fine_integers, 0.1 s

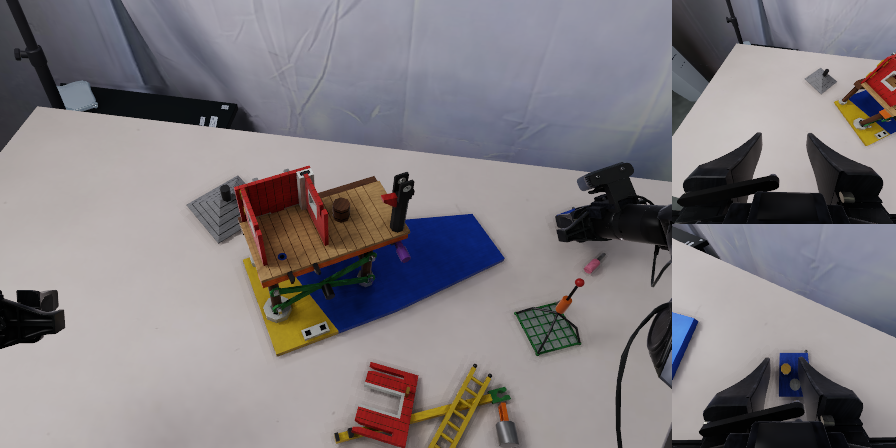R 606 -374 24, 59 37 -72, 53 -85 0, 35. L 212 347 214, 70 11 -71, 16 -99 0, 58. Camera -16 -55 734, 60 10 -79, 16 -99 0
60611,-37371,2421,-26313,-7541,-10667,3510,21247,34711,21358,-28377,-2254,-11768,5755

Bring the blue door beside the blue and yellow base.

60734,-37509,2423,-26439,-7485,-10745,3560,21247,34697,21344,-28380,-2244,-11760,5848
